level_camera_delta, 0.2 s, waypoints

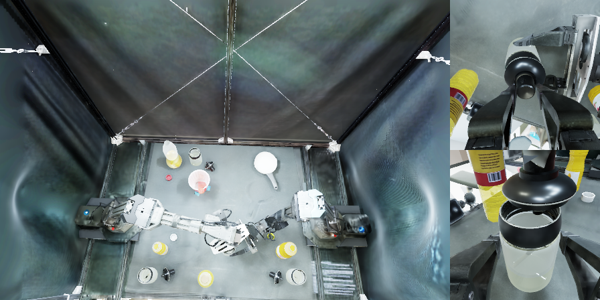R 36 1186 106, -87 14 -48, -48 0 88, 61. L 38 1093 109, -1 100 1, 87 1 49, 22. Camera 1250, 2 90 44, 100 -2 0

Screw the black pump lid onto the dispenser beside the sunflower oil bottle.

R500503504501501498486 L500502499500500500478
